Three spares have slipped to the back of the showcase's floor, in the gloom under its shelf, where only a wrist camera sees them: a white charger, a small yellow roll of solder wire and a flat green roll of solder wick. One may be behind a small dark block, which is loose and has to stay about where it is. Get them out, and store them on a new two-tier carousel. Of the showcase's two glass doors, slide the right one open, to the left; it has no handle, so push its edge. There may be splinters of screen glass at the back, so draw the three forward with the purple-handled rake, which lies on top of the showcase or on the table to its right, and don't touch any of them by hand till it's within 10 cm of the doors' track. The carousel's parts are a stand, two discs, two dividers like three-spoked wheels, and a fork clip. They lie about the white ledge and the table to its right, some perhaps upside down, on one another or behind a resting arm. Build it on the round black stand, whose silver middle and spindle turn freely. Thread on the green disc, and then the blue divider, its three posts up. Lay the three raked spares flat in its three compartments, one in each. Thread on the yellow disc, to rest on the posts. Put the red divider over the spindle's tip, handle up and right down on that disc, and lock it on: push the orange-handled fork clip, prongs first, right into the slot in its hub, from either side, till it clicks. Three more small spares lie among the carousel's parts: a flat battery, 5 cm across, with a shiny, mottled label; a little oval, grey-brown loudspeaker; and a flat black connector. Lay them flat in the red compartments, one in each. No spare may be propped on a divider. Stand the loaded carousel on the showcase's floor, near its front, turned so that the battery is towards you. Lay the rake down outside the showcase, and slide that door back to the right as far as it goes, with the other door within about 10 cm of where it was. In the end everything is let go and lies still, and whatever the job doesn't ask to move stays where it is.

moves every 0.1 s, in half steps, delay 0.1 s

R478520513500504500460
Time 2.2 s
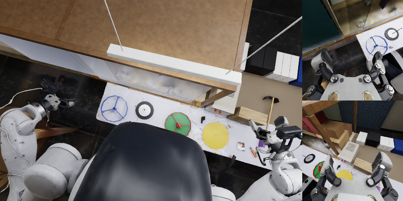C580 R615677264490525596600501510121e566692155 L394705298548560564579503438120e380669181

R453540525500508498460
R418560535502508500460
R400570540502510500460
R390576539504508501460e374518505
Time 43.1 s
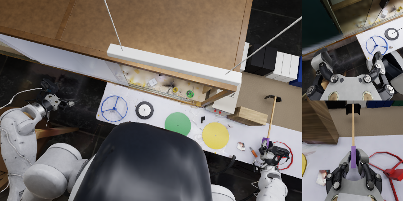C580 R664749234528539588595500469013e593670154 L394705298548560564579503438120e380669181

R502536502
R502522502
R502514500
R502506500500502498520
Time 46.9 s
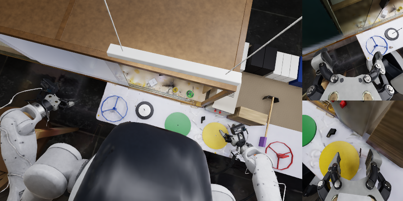C580 R603752253467566568592507538080e602658157 L394705298548560564579503438120e380669181

R364494526480452487500
R365494528482454486500e503532538
R365498532482458486500e485568536
R362498541486460488500
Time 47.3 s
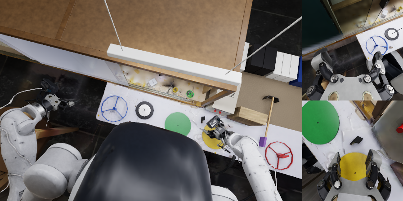C580 R577754256457580542576507565080e604661165 L394705298548560564579503438120e380669181

R363496549488460485500
R364496551488460485500
R384490550490466489500
R405490543493470491500
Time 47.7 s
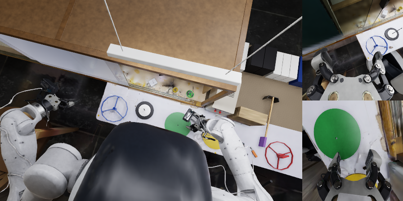C580 R549755264458589517554509584080e597679178 L394705298548560564579503438120e380669181

R451494525497484494500
R482496513
hold
hold
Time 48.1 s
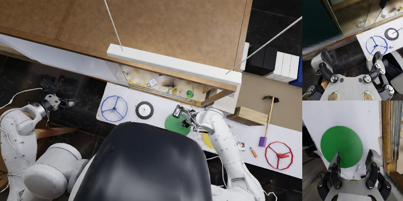C580 R543754267459590513548509587080e593685186 L394705298548560564579503438120e380669181

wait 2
R500516498
R500534498
R497532494
R497522494
R495512495
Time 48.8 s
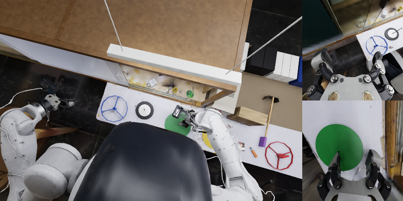C580 R543759268459590514548508587080e592686186 L394705298548560564579503438120e380669181

R493508491e510490503
R490504485e514486500
R492498485
R483498476
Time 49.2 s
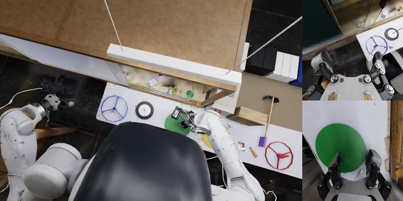C580 R542760266459590514548509587080e593685185 L394705298548560564579503438120e380669181

R475500463
R469502452
R467500450
R465500450
